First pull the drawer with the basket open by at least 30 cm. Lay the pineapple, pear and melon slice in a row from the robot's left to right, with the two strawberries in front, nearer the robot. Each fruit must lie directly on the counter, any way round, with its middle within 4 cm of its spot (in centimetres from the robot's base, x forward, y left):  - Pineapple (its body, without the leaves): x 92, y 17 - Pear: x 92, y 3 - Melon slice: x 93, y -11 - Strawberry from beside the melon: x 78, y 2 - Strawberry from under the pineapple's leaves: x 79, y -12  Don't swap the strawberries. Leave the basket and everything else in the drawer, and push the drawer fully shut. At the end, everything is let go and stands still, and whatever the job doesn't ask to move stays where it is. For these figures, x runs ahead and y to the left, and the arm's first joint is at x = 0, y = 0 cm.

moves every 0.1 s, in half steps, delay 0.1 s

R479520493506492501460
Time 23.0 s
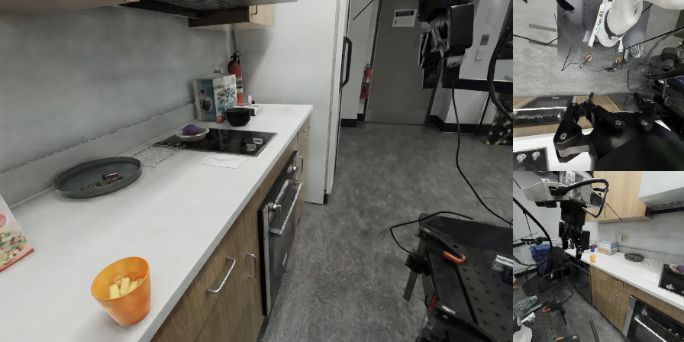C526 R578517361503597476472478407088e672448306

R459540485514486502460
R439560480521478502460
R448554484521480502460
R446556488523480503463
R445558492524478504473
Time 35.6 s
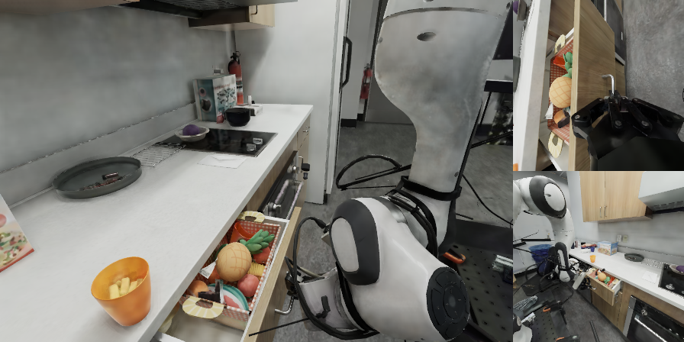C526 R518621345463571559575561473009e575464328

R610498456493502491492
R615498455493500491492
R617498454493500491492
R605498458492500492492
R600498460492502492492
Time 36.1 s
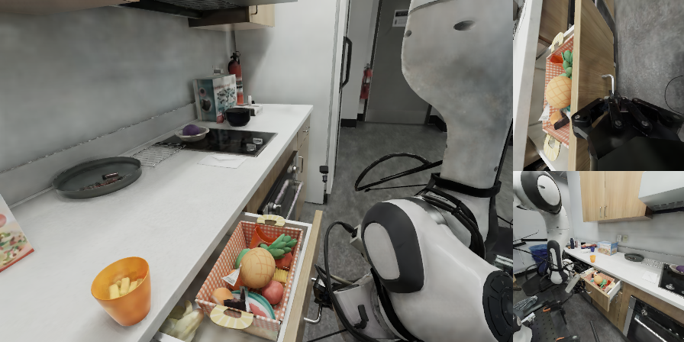C526 R532621339467574558578556472009e578461326

R590498462492502492492
R582498465493502495492
R574498469493502495492
R566498472493502495492
R559498473493502497492
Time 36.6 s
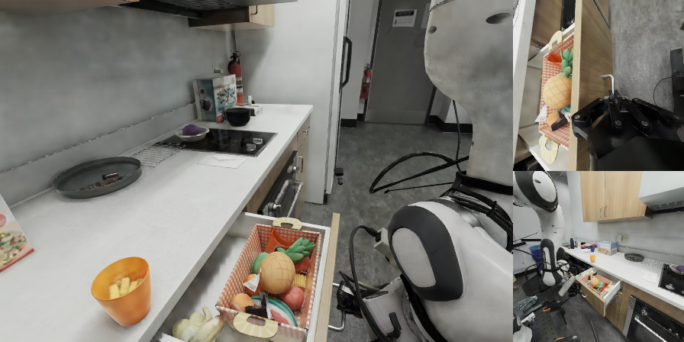C526 R541621336471576558580553471009e581459324

R554498475493502497492
R551498476493500497492
R551498476493502497492
R551498476494502498492
R549498477494502498492
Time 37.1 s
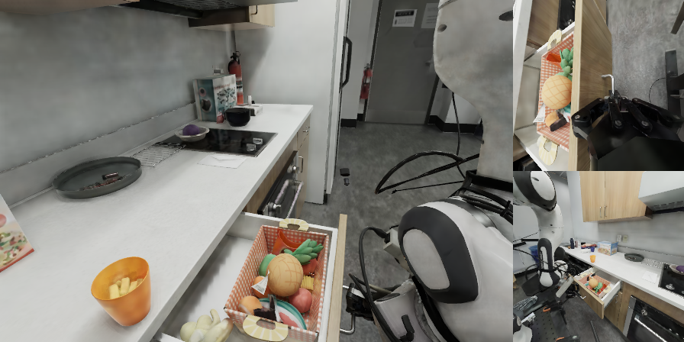C526 R545621335472577557581551471009e581458324

R544498479
R538498482
R533498484
R531498483
R529498484
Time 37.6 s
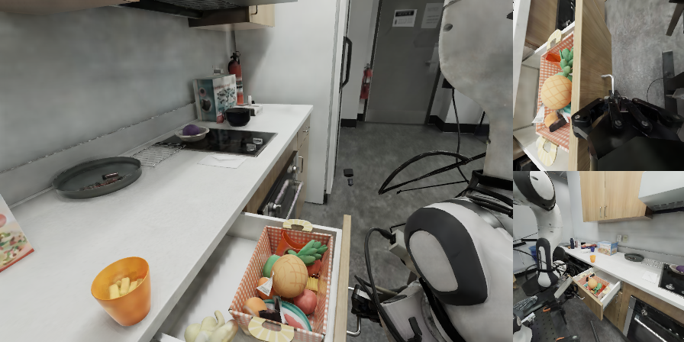C526 R548621334473578557581550471009e582457323

R521498487
R513498490
R505498493
R497498497
R493498497
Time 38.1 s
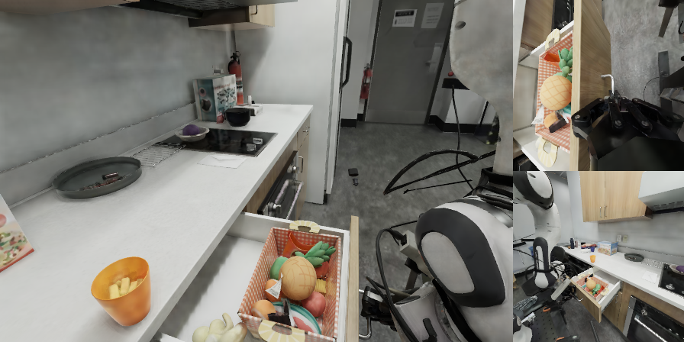C526 R552621332474579556581549469009e583456322

R492498499
R492498499
R492498499
R492498499
R506460475499498502540
R524422449499498502540
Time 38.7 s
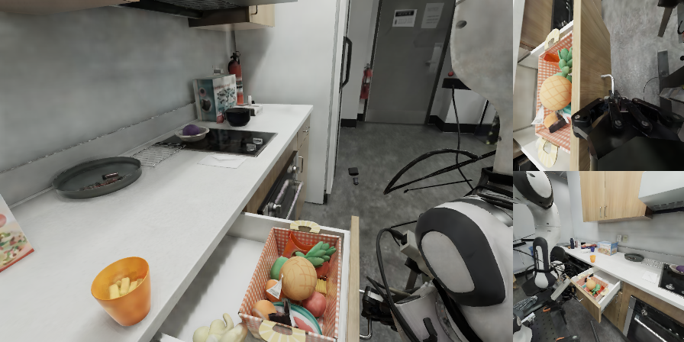C526 R552621332474579555581549468010e587454321

R517378455492496492540
R504344484488492482540
R474336537483490473540
R474374556490490478540
R465386577486490472540e645458496
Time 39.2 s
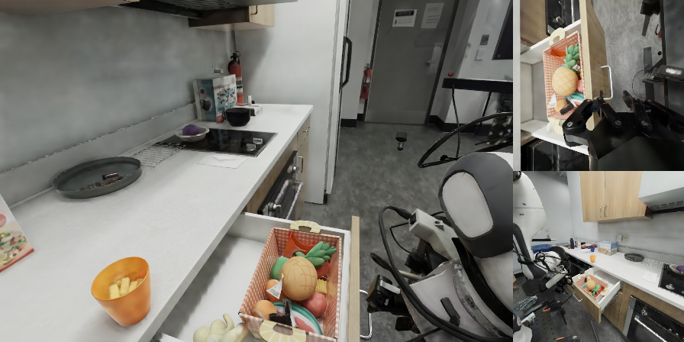C526 R550601322482588545585537462059e606443317

R459422580485490470530
R448446580483490464521e529494514
R438464580481488464511
R453486565487490470500
R454510561487490469500
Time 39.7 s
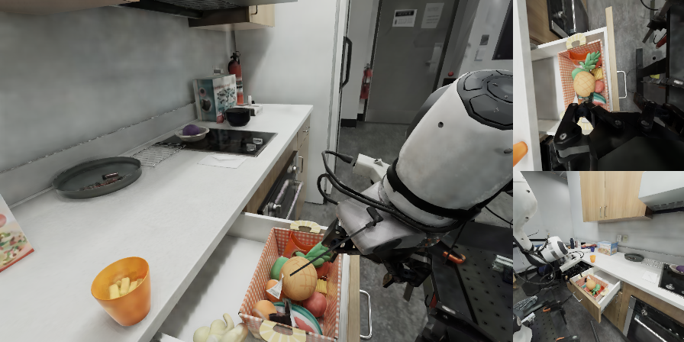C526 R538586332492594532589522460089e619440318

R456530562487490464500
R448542567485492459500
R458546563488492462500
R467552553479492474500
R477556544467492486500
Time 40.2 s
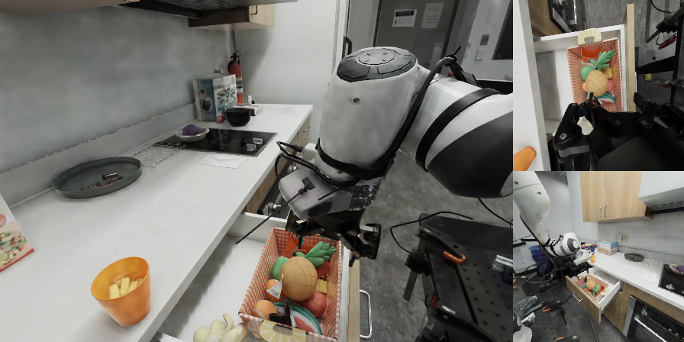C526 R526587338500597522591509461089e611442322

R482558542458492495500
R482558542453490504500
R484558537454490506500
R486558527456490505500
R488556517462490503500
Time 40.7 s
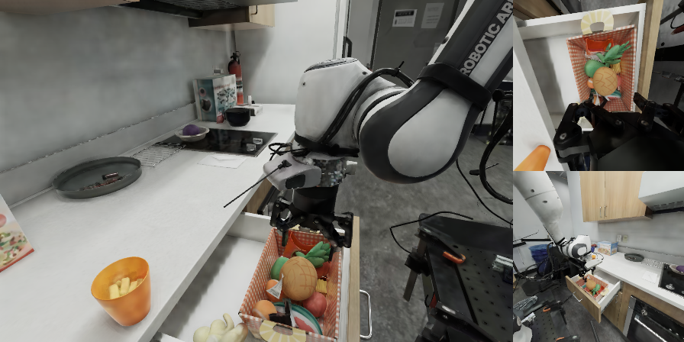C526 R520591344493600496591505459089e605444328

R495550507474488500500
R496546500477488499500
R498544495476488501500
R498544495473490502500
R498544499473490502500
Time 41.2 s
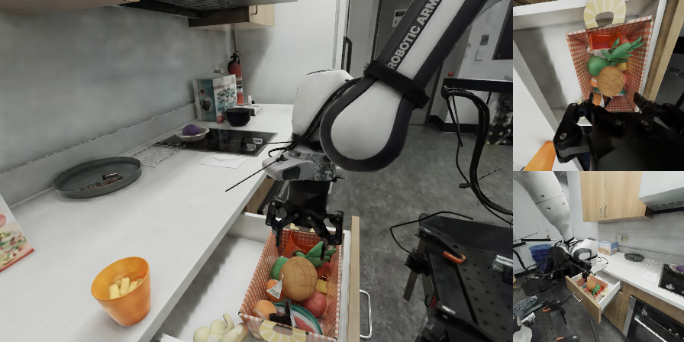C526 R518594346488598484591504459089e601447333

R497546501473490502500
R499542497476490501500
R501536492479490498500
R504530486484490496500
R508526482486488496500
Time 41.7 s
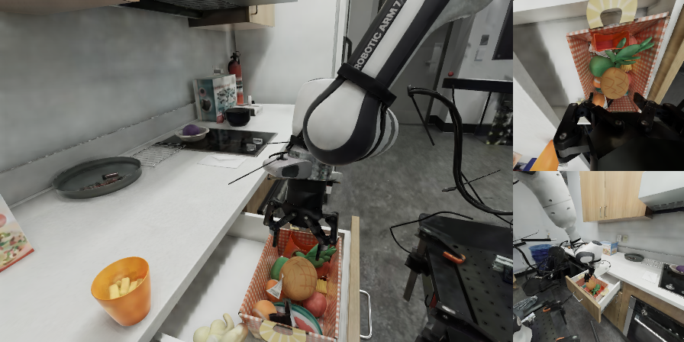C526 R516597349485596477591504459089e599449338

R510524481487488495500
R512524483487490495500
R509522489489492495500
R505516493491494496500
R502508496494496498500
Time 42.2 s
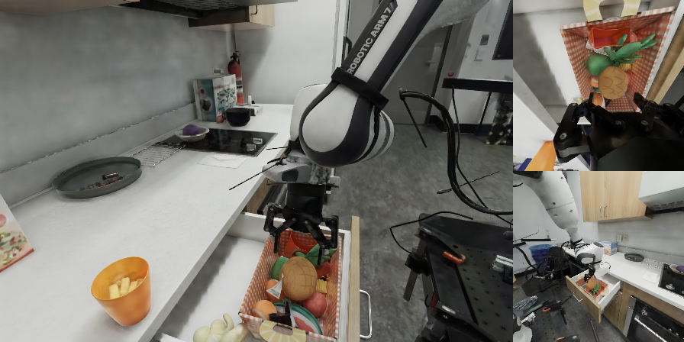C526 R517600346488595471593500462089e598450340

hold
hold
R501496498
R503496499
R504496500
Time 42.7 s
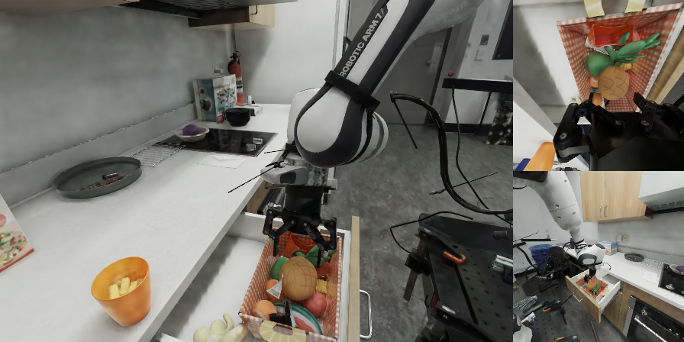C526 R517600346489595470593500463089e597451342

R504496502
R506496502
R506496502
R504496502
R504496502
R506496502
R506498501
R506498501
R506500501
R504500500
hold
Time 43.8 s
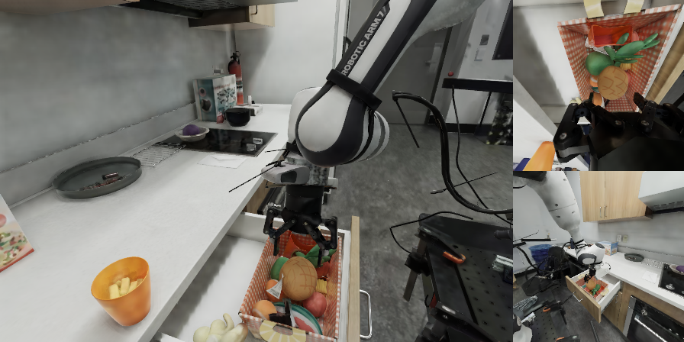C526 R517600346489595471593500463089e597451341

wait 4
R496522500
R493542501
R491558501
R488568502
R486564503
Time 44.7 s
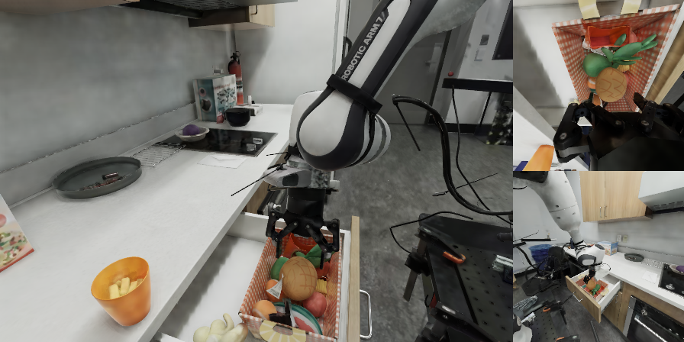C526 R519603346490595470593498463089e596452342

R482560506
R480552507
R477546508
R477544508502496505500
R477540508502496505500
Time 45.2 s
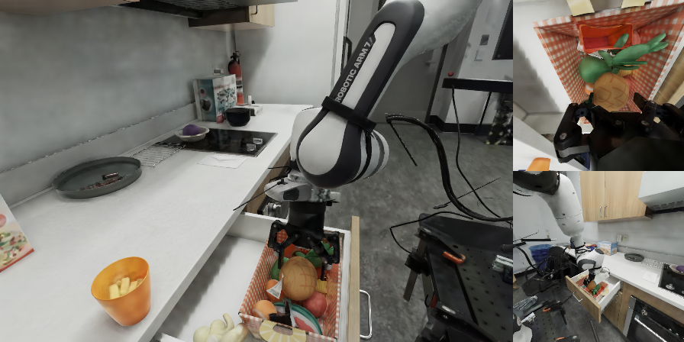C526 R519610345490595470592498461089e592456346

R484534506502496505500
R491528505502494505500
R494524504502494505500
R492520503502494505500
R492520503503494503500
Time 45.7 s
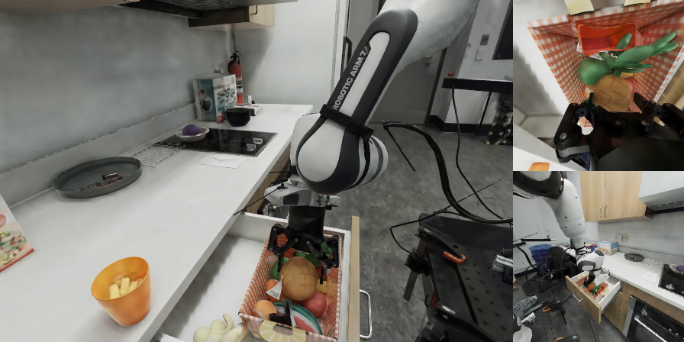C526 R519611345490595470592498461089e591457347

R492520503503494503500
R492520503503494503500
R492520503503494503500
R493518501
R493512501
R493506501
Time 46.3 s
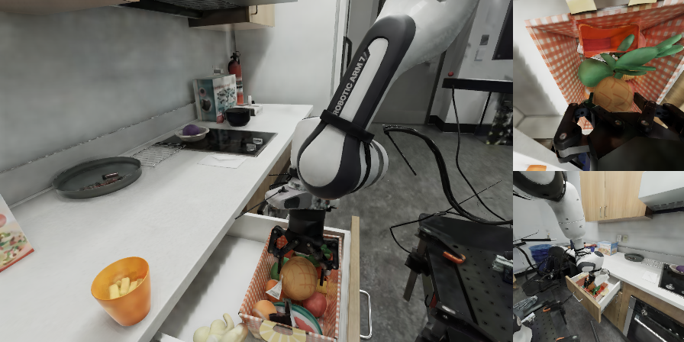C526 R519614346489595472593499463089e590458348

R493500501
R494498499
R496496500
hold
hold
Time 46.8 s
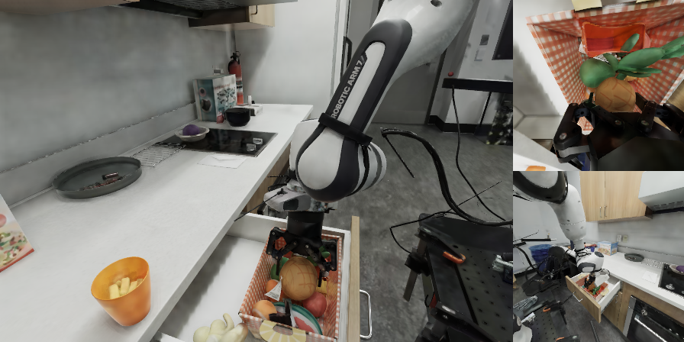C526 R518614346489595472593500464089e589459348

hold
hold
R503498499498502499460
R503498499498502499460
R503498499498502499460
R503500499498502499460
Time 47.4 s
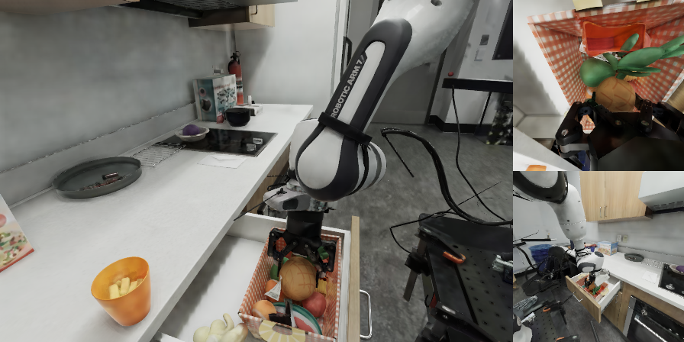C526 R518614346489595471593500463078e589459348

R503500499498500499460
R503500499498500499460
hold
hold
hold
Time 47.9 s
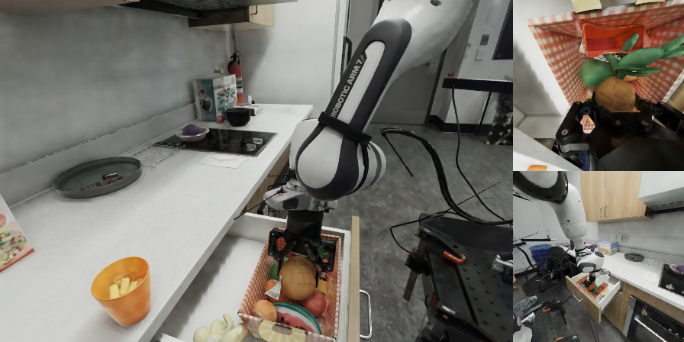C526 R518614346488595471593500463078e590458348

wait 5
R501452498
R501404498
R495360502
R492328508
R477328512504516502490
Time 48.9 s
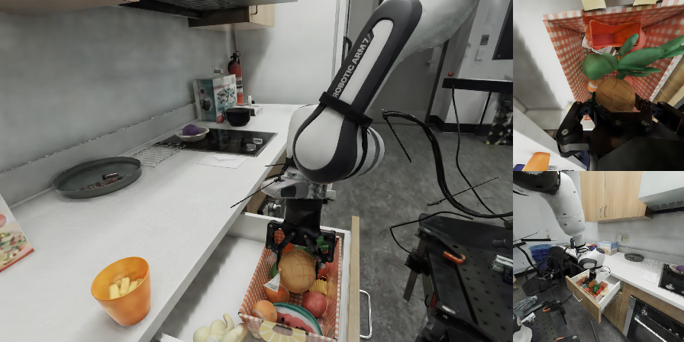C526 R516602346490594468594499466078e596453344

R464338513503528503490
R440364514501542507490
R422384515499550508490
R408404517496556509490
R400414516494558508490
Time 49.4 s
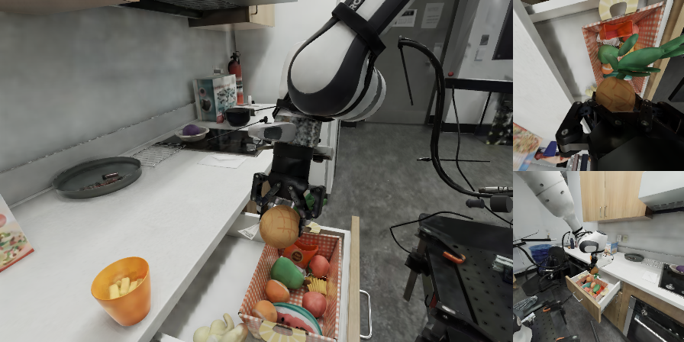C526 R505577349479594472585503447078e606445334

R398428515494556508490
R398438515494554508490
R411456514496546509490
R408468517496544509490
R402478521496546509490
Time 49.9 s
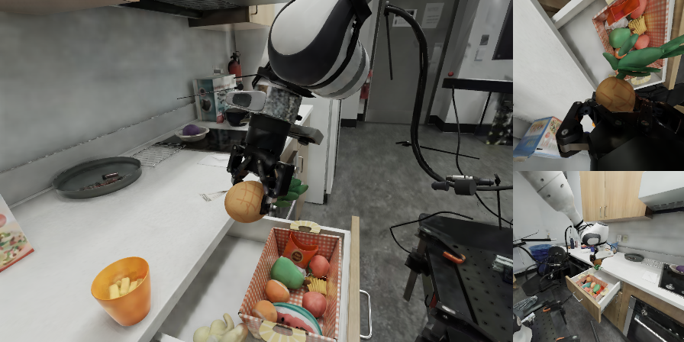C526 R490565351468592476567504426078e605445333

R406484523496544509490
R399490527499542508490
R394494529499542508490
R394496529501542509490
R388500528501542509490
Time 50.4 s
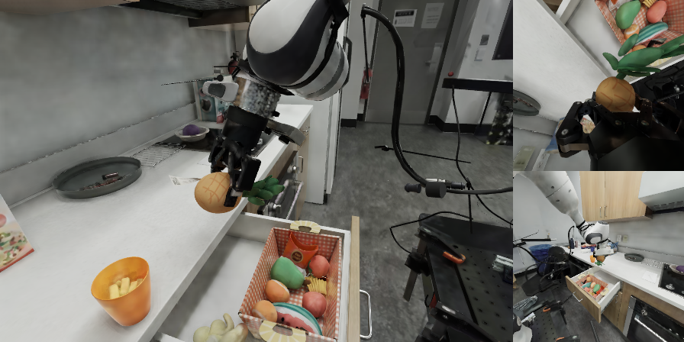C526 R473562355459590483545503411078e598449336

R385504529501542509490
R381506530501542509490
R407506524501530507490
R406510523501530509490
R400510525501534509490
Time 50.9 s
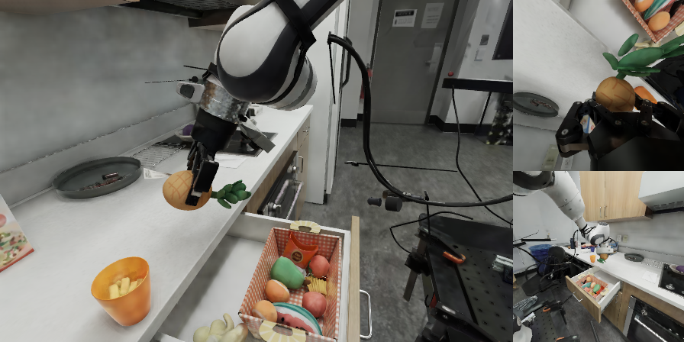C526 R460563358455588489529503404078e589455337

R391510527500538511490
R382512526500540511490
R378514526500542511490
R381514525502542512490
R379516524502542512490
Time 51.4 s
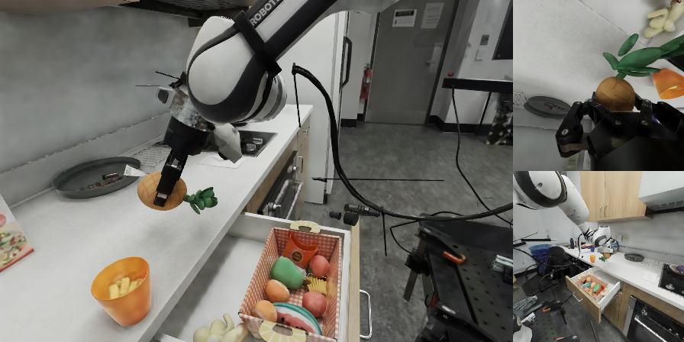C526 R444565362451587497506500400078e578464336

R379516524502542512490
R381514523503540512490
R383524524503536512490
R384532522503532512490
R399532518502524510490
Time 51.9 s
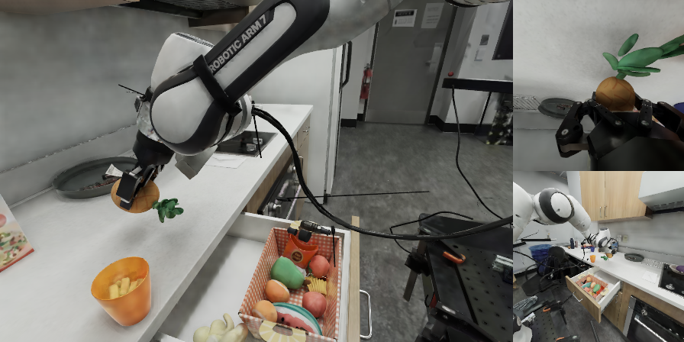C526 R427569366447585508484499401078e567477333

R409538515504516506490
R417540512505510504490
R424536511505506504490
R439524506505504504490
R446522503505504504490
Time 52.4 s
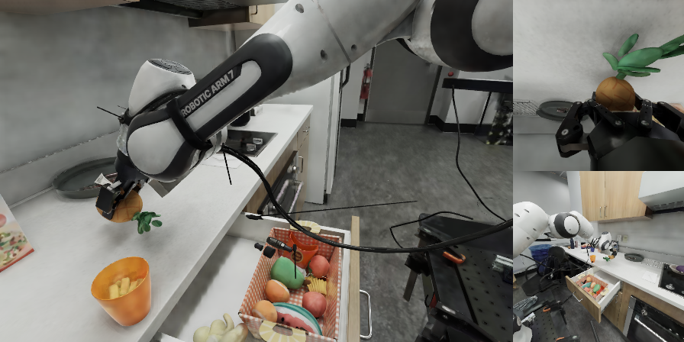C526 R415577369447584510478498402078e559493333

R454518502505504504490
R458516502506504502490
R462514501506504502490
R467512501506502502490
R468510499
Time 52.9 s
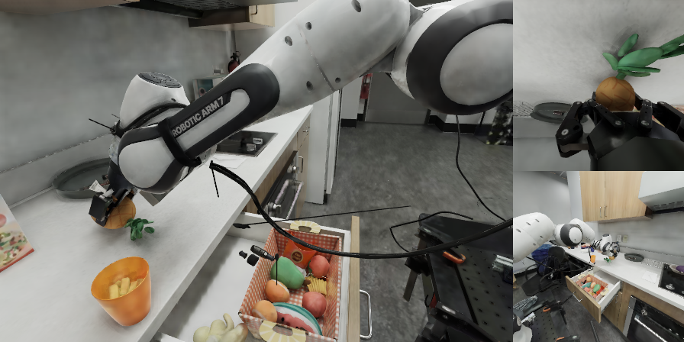C526 R411581370447584511478499402078e556502333

R470510500
R470510498
R475508498503504503490
R477504497503504503490
R483498495503504503490
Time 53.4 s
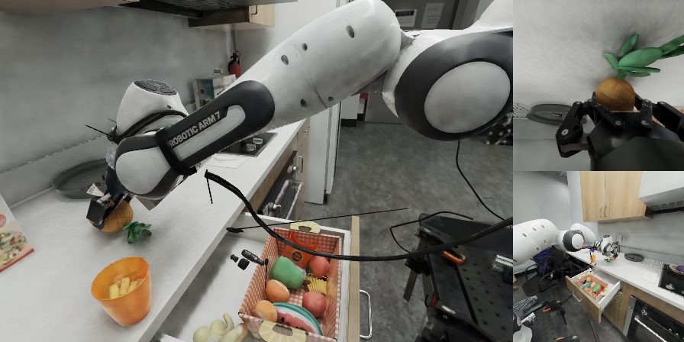C526 R409584371447584511478498402078e555508334

R483496493
R486494492
R488494493
R491496492
R492498492
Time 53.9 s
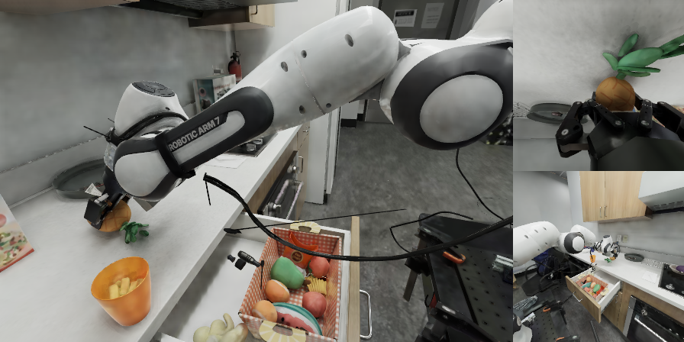C526 R408583370446583512477499403078e555510334

R496500494
hold
hold
R503500503
hold
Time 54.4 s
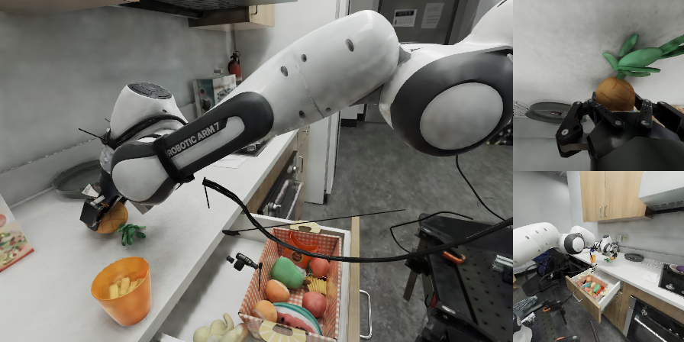C526 R407583370446583513477500403078e555511334

hold
hold
hold
R503500499500500500514
R503500499500500500511
R503500499500500500511
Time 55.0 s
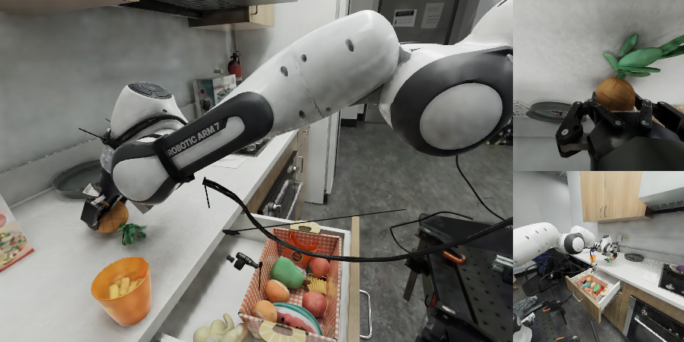C526 R407583370446583513477500403084e555511334

R503500499500500500505
hold
hold
hold
hold
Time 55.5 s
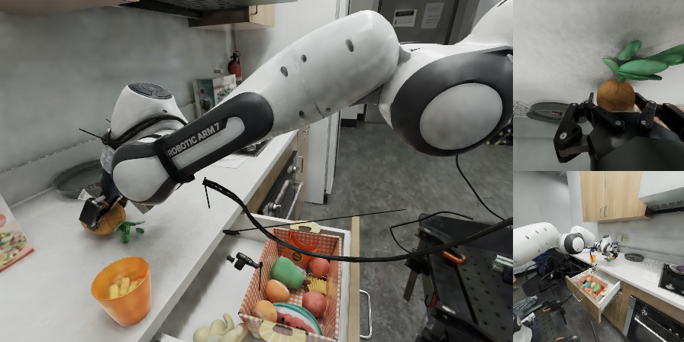C526 R407584370446583513477500403088e555510333

hold
R500496500
R500494500
R519456495
R541416491
R578400481498498495500
R611396473495496491500
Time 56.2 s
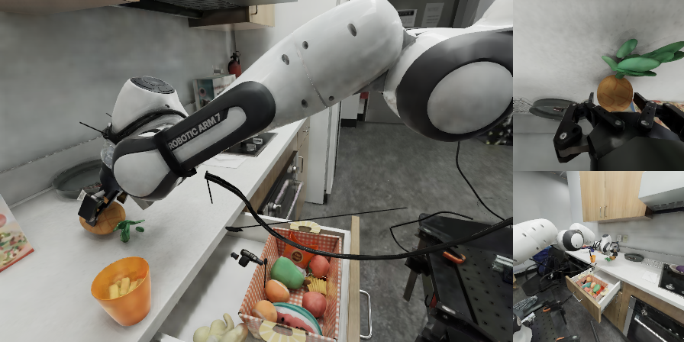C526 R409576370444582514476499403088e557501333

R633432468493494486500
R651484462490492478500
R660538457487490475500
R621550465491490481500
R600528469490490487500
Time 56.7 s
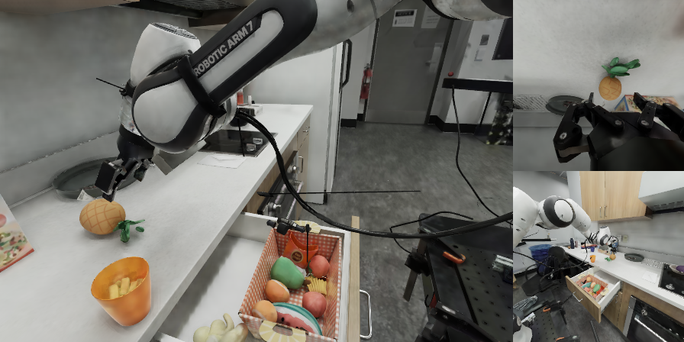C526 R428566366451586510476497403088e567476331

R592508472491490492500
R595498471488490493500
R570492478491490496500
R570490478491490496500
R573492477489490495500
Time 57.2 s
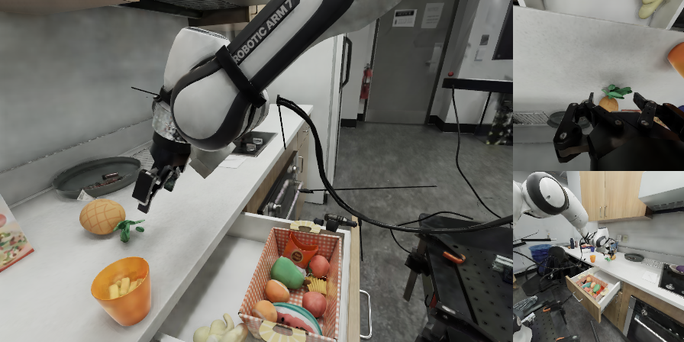C526 R444569363456590505478495403088e575465332

R583496474489490495500
R561492480491492496500
R565490480491492496500
R568490477491492496500
R578492475487492495500
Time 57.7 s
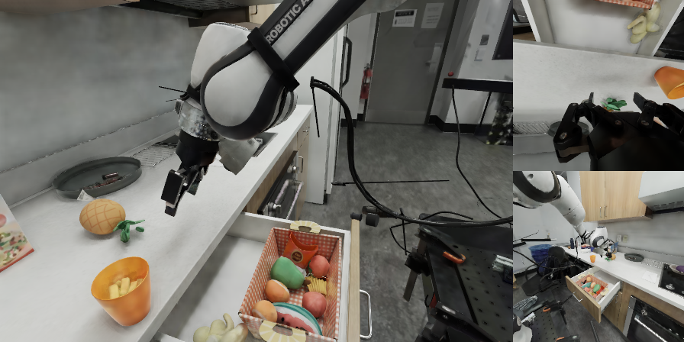C526 R459570359461592500480491402088e583458332

R558490481491492496500
R560488482491492496500
R565488480489492495500
R576490474488490493500
R556488480489492495500
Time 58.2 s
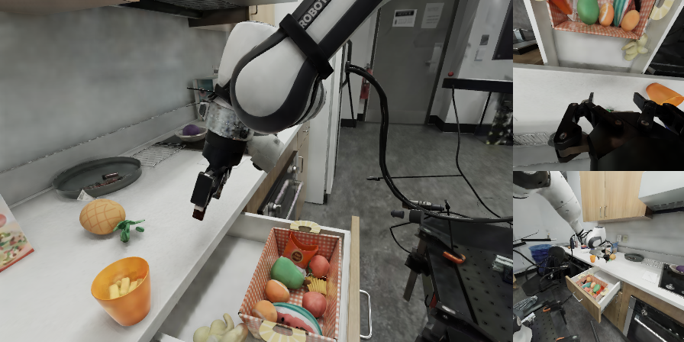C526 R474572356466594495481488403088e591452331

R559486479489492495500
R564486477487490495500
R575488473486490492500
R552486481489492495500
R552490479489492495500
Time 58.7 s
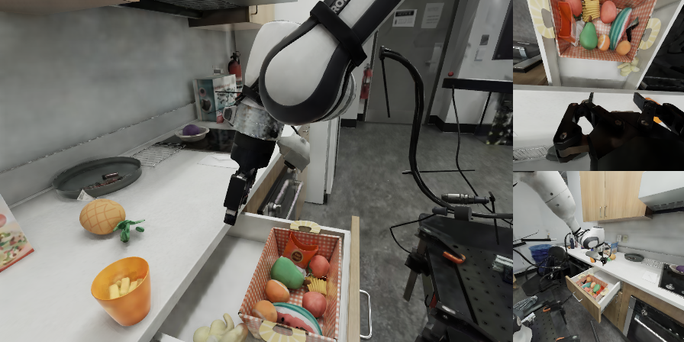C526 R489574353472595490482485403088e599447330

R556496476487490495500
R566502472485490494500
R544496479486492496500
R541502480486492496500
R542510477486490496500
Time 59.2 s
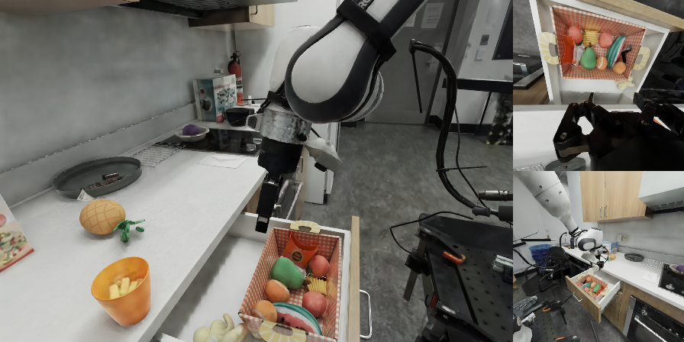C526 R502577350478596485483481403088e604445329

R550522474485490494500
R530512480488492497500
R526520481488492497500
R523526477486492496500
R528540475484490496500
